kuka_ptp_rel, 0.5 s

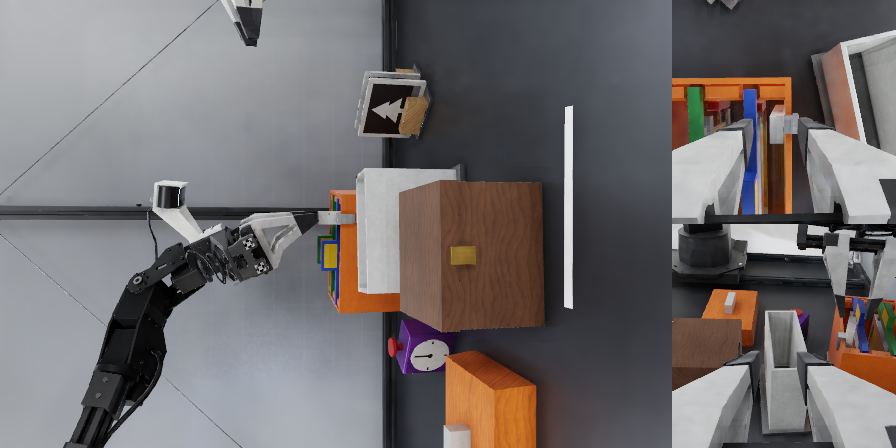R joints -68 -12 60 -75 -71 36, 185 -187 226, 2 100 -7, 100 -2 7, 20. L joints 38 22 -10 -20 60 53, 277 7 163, -4 -42 -90, -99 12 -1, 25. Camera -297 11 227, 98 1 -17, -17 0 -98

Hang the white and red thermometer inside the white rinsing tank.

R: GRIP(20.4)
L: PTP_REL {A1 0.16, A2 0.57, A3 -0.15, A4 -0.44, A5 0.14, A6 0.23}
L: GRIP(24.3)
